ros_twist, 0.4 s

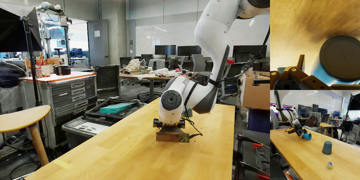R 531 22 25, 28 -71 -65, 93 37 0, 87. Camera 246 815 406, 51 -84 -21, -86 -51 -2

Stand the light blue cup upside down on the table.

twist: {linear: {x: -0.001, y: 0.000, z: -0.001}, angular: {x: 0.00, y: 0.00, z: 0.00}}
gripper: {position: 0.083}
